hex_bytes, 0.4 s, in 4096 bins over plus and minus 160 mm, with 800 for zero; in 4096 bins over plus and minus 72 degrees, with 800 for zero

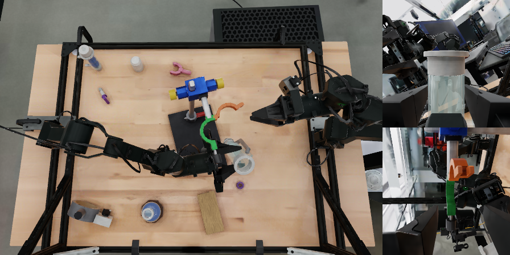R 155 636 166, -98 10 -15, 9 99 6, 41. L 128 736 77, 96 -23 15, 25 53 -81, 46. Camera 949, -1 98 21, 100 1 0

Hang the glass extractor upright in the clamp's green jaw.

8008008008008008007B58386DE7E08407EA6F2FEF
